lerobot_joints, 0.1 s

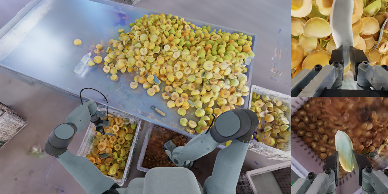R joints -112 -81 62 141 157 3 31, 237 -80 358, 16 6 -99, 59 -80 4, 21. L joints 140 42 -61 -69 -41 -1 69, 402 410 274, -34 -13 -93, -94 3 34, 10. Camera 73 59 1528, 46 2 -89, 0 -100 -2
{"right_j1.pos": -112.2, "right_j2.pos": -81.0, "right_j3.pos": 62.4, "right_j4.pos": 140.9, "right_j5.pos": 157.2, "right_j6.pos": 3.2, "right_j7.pos": 31.1, "right_grip.pos": 21, "left_j1.pos": 139.6, "left_j2.pos": 42.3, "left_j3.pos": -61.3, "left_j4.pos": -68.5, "left_j5.pos": -40.8, "left_j6.pos": -0.8, "left_j7.pos": 69.0, "left_grip.pos": 10}

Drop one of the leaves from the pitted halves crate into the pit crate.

{"right_j1.pos": -120.3, "right_j2.pos": -82.8, "right_j3.pos": 61.2, "right_j4.pos": 138.7, "right_j5.pos": 151.4, "right_j6.pos": 6.3, "right_j7.pos": 34.0, "right_grip.pos": 0, "left_j1.pos": 135.6, "left_j2.pos": 41.1, "left_j3.pos": -60.7, "left_j4.pos": -71.7, "left_j5.pos": -40.4, "left_j6.pos": 0.9, "left_j7.pos": 70.6, "left_grip.pos": 0}
